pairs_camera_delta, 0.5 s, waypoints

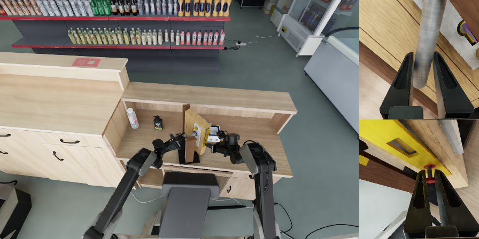R 168 154 993, -70 -12 71, 72 -7 69, 9. L 30 97 998, 83 -52 21, 50 85 14, 19. Camera 1013, 0 -65 -76

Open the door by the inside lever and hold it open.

R: rotation rx=+0.1 ry=+0.0 rz=+0.0 grip=+13 | L: position x=+6 y=+6 z=-1 rotation rx=-0.7 ry=+0.7 rz=+1.0 grip=-19
